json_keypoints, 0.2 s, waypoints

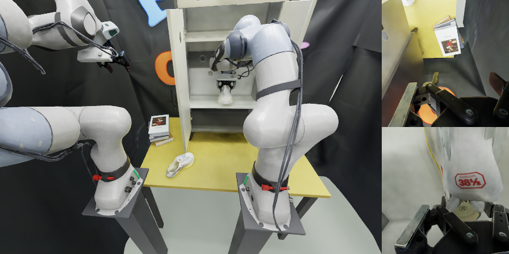R 755 -202 359, 14 -2 -99, 12 99 0, 65. L 353 359 649, 48 -1 -88, 1 100 0, 88. Camera -382 -82 862, 80 12 -59, 11 -99 -6
{"right": {"points": [738.1, -199.9, 477.3, 750.2, -244.8, 358.7, 760.5, -160.0, 358.4]}, "left": {"points": [295.7, 359.4, 754.8, 353.9, 412.5, 649.4, 352.4, 304.5, 649.5]}}

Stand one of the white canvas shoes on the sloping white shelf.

{"right": {"points": [762.7, -214.9, 457.5, 771.7, -241.2, 338.5, 778.0, -195.6, 337.8]}}
